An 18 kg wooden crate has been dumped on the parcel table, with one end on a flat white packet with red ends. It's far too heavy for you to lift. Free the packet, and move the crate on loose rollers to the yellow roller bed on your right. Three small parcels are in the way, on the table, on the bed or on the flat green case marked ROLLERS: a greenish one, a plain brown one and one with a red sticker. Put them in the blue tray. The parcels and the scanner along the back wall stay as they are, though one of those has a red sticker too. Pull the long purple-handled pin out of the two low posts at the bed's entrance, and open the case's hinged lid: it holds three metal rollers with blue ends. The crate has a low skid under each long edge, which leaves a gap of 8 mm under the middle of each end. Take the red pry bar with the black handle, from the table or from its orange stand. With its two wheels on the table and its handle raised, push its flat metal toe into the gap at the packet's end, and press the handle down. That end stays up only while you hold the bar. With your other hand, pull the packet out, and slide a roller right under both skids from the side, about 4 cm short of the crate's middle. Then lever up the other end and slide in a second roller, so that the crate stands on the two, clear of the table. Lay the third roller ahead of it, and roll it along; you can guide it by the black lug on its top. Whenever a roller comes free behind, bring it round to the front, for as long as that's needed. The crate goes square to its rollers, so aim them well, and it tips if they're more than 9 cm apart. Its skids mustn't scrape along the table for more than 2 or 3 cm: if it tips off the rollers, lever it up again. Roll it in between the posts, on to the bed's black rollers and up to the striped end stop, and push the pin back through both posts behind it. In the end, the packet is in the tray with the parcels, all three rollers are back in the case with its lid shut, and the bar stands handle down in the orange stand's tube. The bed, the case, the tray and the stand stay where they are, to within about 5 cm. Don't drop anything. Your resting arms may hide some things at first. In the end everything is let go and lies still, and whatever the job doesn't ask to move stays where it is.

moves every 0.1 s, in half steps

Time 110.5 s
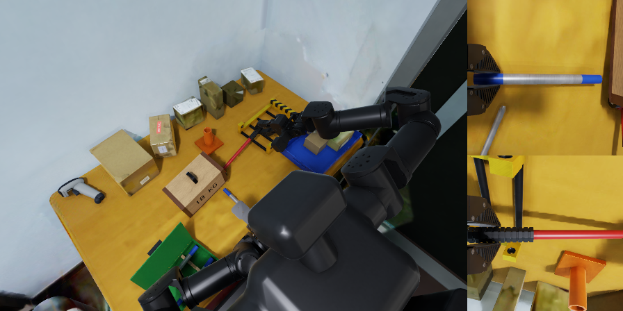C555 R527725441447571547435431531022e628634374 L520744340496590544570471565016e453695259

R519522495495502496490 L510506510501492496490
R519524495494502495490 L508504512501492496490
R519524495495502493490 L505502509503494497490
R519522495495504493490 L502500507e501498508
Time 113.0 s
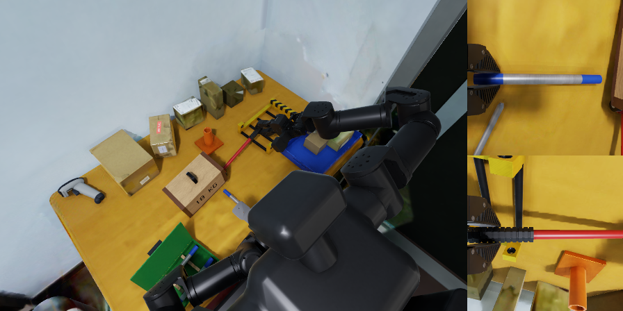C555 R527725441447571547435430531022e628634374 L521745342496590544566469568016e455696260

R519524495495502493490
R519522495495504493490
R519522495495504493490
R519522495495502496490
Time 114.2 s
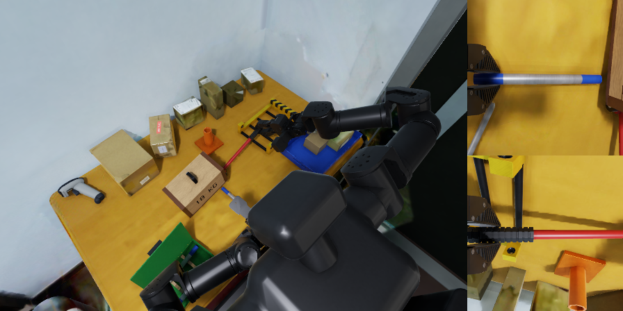C555 R527725441447571547435430531022e628634374 L518745345496591541567472568016e453693263

R519524495495504493490 L456502542491498508490
R519522495495504493490 L456500542492500509490
R519522495495502493490 L455500540492500509490
R519522495495502496490 L453500542492498509490
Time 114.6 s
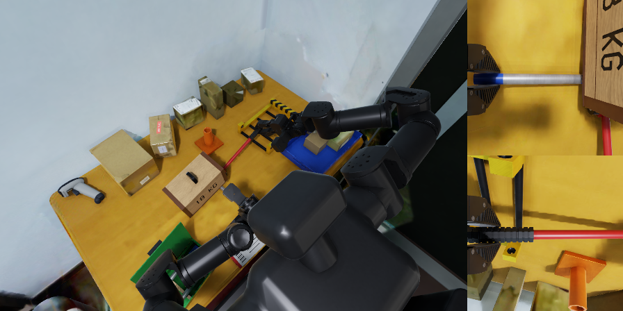C555 R527725441447571547435431531022e628634374 L510745353491593535569480570016e452689269

R519522495495502496490 L455500543492498509490
R519524495495502493490 L455500540492498509490e488460544
R519522495495504493490 L455500540492498509490e488456547
R519522495495504493490 L456500539491498511490
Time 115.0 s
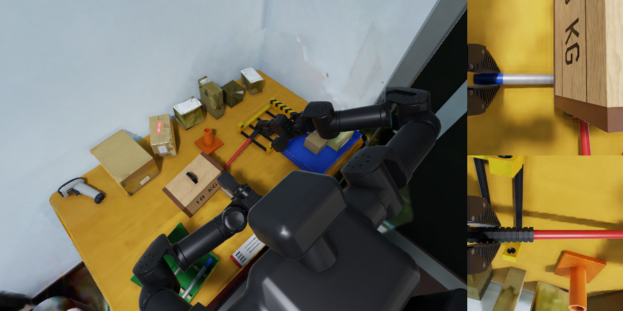C555 R527725441447571547435431531022e628634374 L502745361485594529570489571016e450682277

R519522495495502496490 L470502525495500506490
R519522495495502496490 L472502516496500505490
R519522495495502493490 L470504512495498506490e490468522
R519522495495502493490 L472500513495498506490e490464525
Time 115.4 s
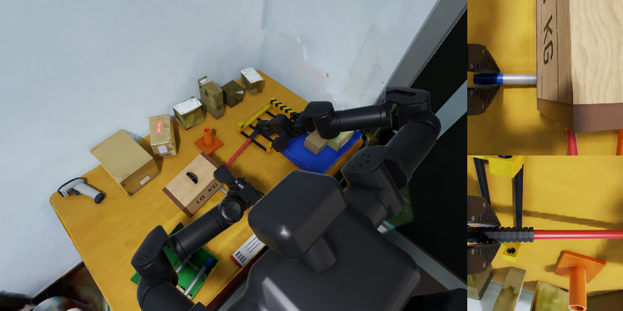C555 R527725441447571547435431531022e628634374 L497745364482595526570494571016e449678281

R519522495495504493490 L475500508498500506490
R519522495497504495490 L478504502496500505490
R519522495495502496490 L481506498
R519524495494502495490 L480504499497498503490e489472514
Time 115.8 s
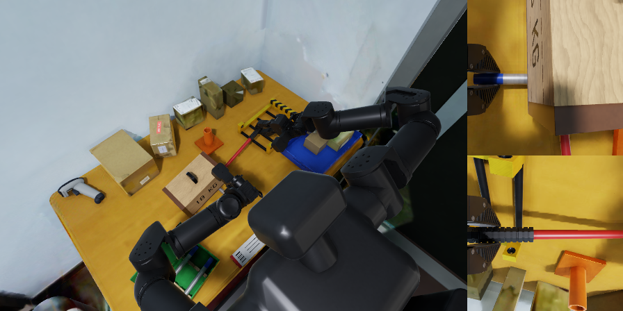C555 R527725441447571547435430531022e628634374 L493745365480595524570497571016e448675283

R519524495495502493490 L486504499e489468517
R519522495495504493490 L484500500499500504490
R519522495495504493490 L487502500497500503490
R519522495497502495490 L487502500
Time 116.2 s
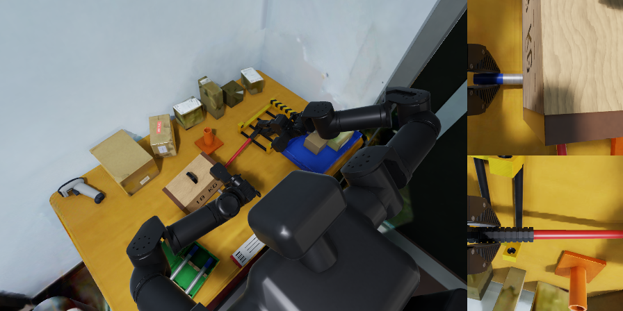C555 R527725441447571547435431531022e628634374 L491745365478595523570499571016e446670285

R519522495495502496490 L488502498e497482510
R519524495494502495490 L491504498e497482510
R519524495495502493490 L494500501
R519522495495504493490
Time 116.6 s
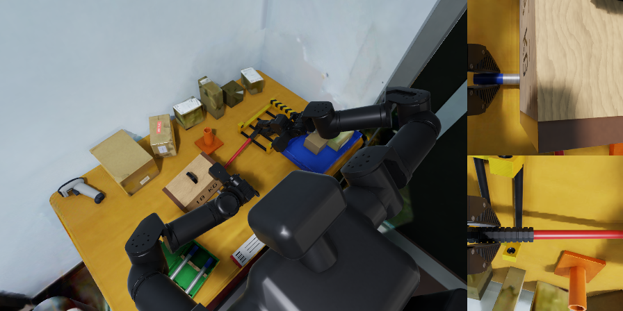C555 R527725441447571547435431531022e628634374 L490745365477595523570500571016e446668286

R519522495495504493490
R519522495495502496490
R519522495495502496490
R519522495495502493490
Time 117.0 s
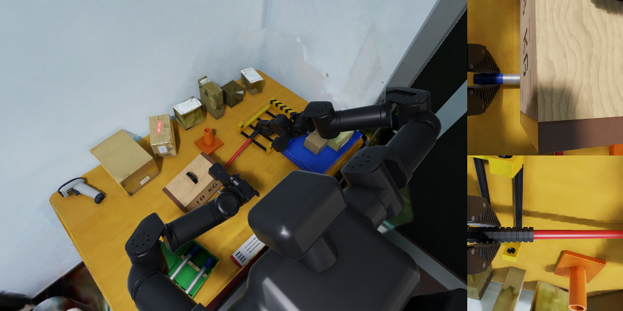C555 R527725441447571547435430531022e628634374 L490745365477595523570500572016e446668286

R519522495495504493490
R519522495495504493490
R519522495497502495490
R519522495495502496490
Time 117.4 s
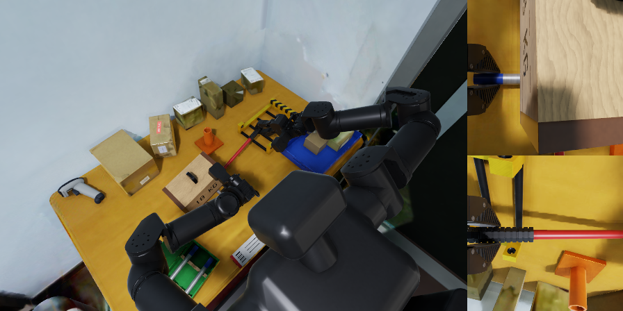C555 R527725441447571547435431531022e628634374 L490745365477595523570500572016e446668286

R519524495495502496490
R519524495495502493490
R519522495495504493490
R519522495495504493490
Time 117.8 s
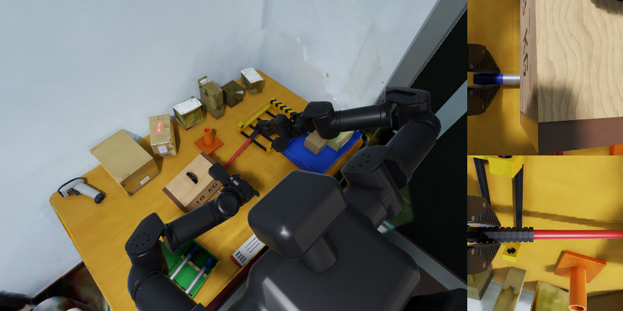C555 R527725441447571547435431531022e628634374 L490745365477595523570500572016e446668286

R519522495494502495490
R519522495495502496490
R519522495497502495490
R519522495495504493490
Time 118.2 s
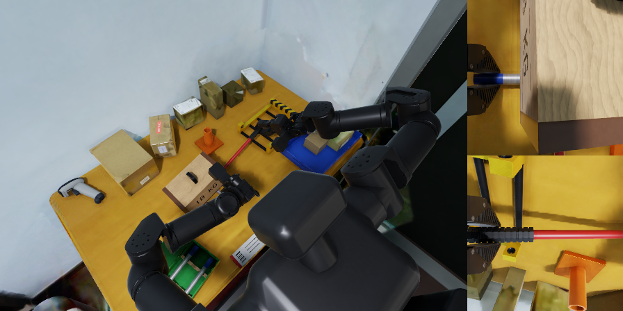C555 R527725441447571547435431531022e628634374 L490745365477595523570500572016e446668286

R519522495495504493490
R519522495497502495490
R519522495495502496490
R519524495494502495490
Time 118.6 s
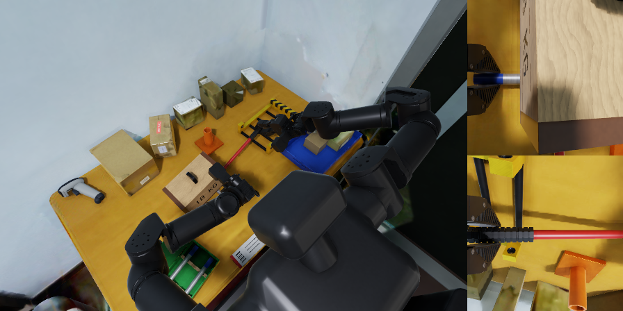C555 R527725441447571547435430531022e628634374 L490745365477595523570500572016e446668286

R519524495495502493490
R519522495495504493490
R519522495495504493490
R519522495497502495490
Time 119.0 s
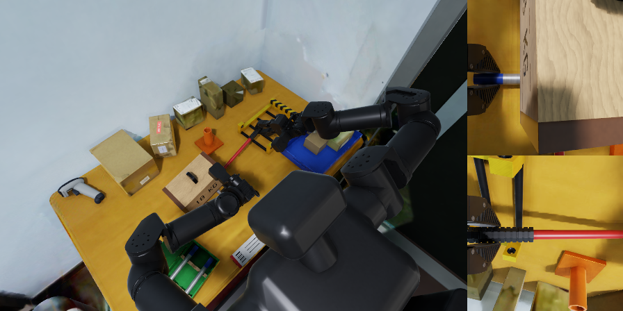C555 R527725441447571547435431531022e628634374 L490745365477595523570500572016e446668286

R519522495495502496490
R519522495494502495490
R519524495495502493490
R519522495495504493490
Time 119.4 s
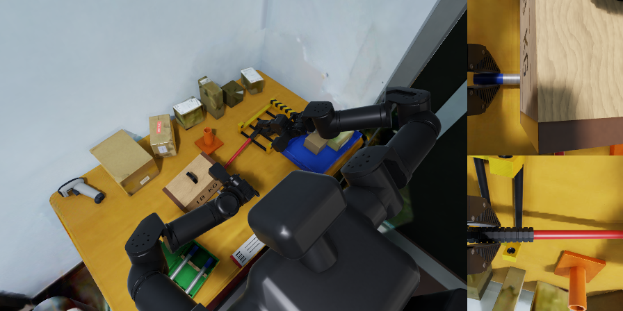C555 R527725441447571547435431531022e628634374 L490745365477595523570500572016e446668286

R519522495495504493490
R519522495497502495490
R519522495495502496490
R519522495495502496490
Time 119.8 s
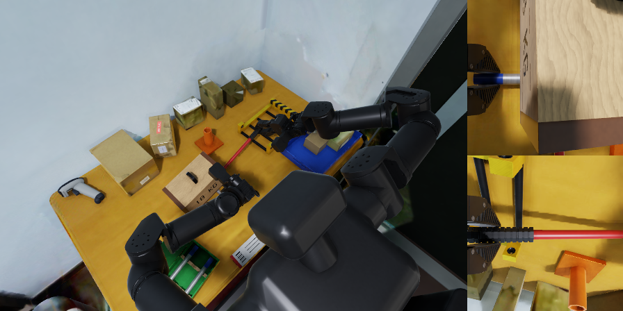C555 R527725441447571547435430531022e628634374 L490745365477595523570500572016e446668286

R519522495495502493490
R519522495495504493490
R519522495495504493490
R519522495495502496490
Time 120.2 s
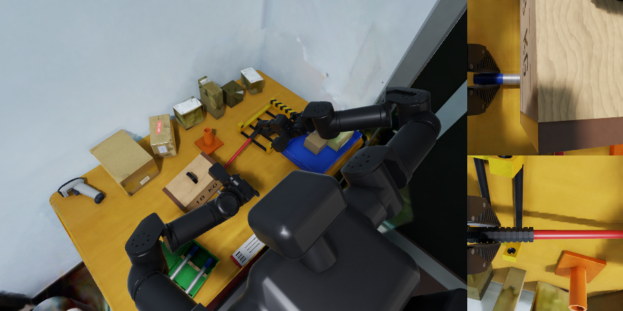C555 R527725441447571547435431531022e628634374 L490745365477595523570500572016e446668286

R519522495495502496490
R519524495495502493490
R519524495495504493490
R519522495495504493490
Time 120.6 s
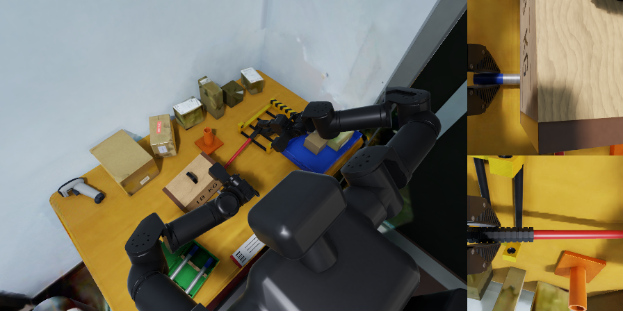C555 R527725441447571547435431531022e628634374 L490745365477595523570500572016e446668286

R519522495495502493490
R519522495495502496490
R519522495495502496490
R519522495495502493490
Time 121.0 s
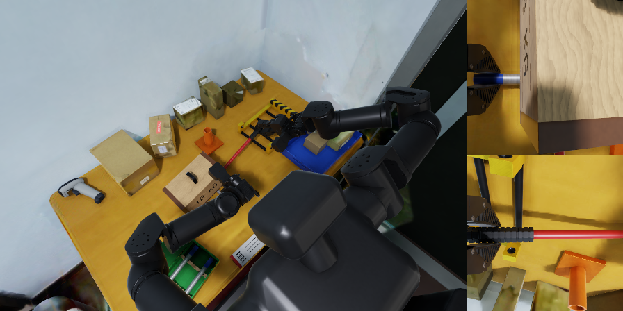C555 R527725441447571547435430531022e628634374 L490745365477595523570500572016e446668286

R519522495495504493490
R519522495497504495490
R519522495495502496490
R519524495494502495490
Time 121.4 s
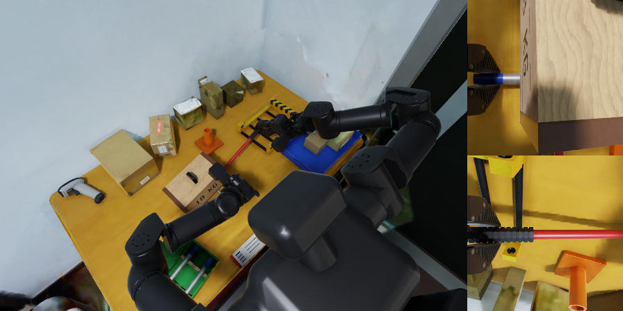C555 R527725441447571547435430531022e628634374 L490745365477595523570500572016e446668286

R519524495495502493490
R519522495495504493490
R519522495495504493490
R519522495495502496490
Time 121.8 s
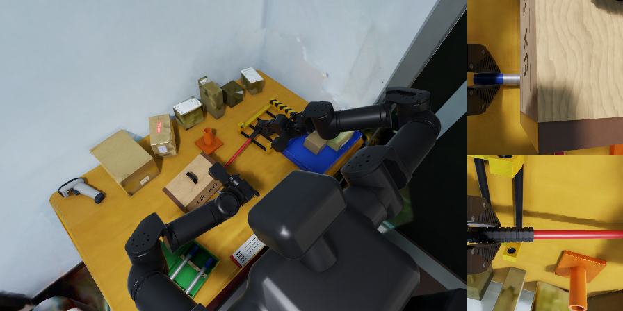C555 R527725441447571547435431531022e628634374 L490745365477595523570500572016e446668286

R519524495495502496490
R519524495495502493490
R519522495495504493490
R519522495495504493490
